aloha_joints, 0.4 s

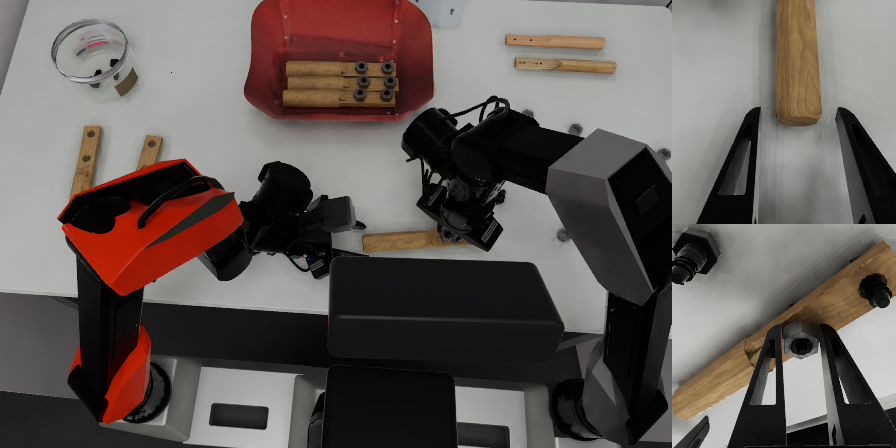R joints 40 120 -81 52 -1 77, 240 -123 32, 1 0 -100, -55 -83 0, 19. L joints -41 116 -28 -49 -32 25, 224 13 21, 10 -86 -50, -99 -11 0, 42. Camera -41 48 800, 35 0 -94, 4 -100 1
[-0.707, 2.032, -0.480, -0.849, -0.561, 0.441, 0.41, 0.700, 2.101, -1.419, 0.910, -0.017, 1.348, 0.18]

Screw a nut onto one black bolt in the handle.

[-0.763, 2.094, -0.545, -0.859, -0.524, 0.406, 0.31, 0.669, 2.065, -1.354, 0.862, 0.004, 2.148, 0.15]
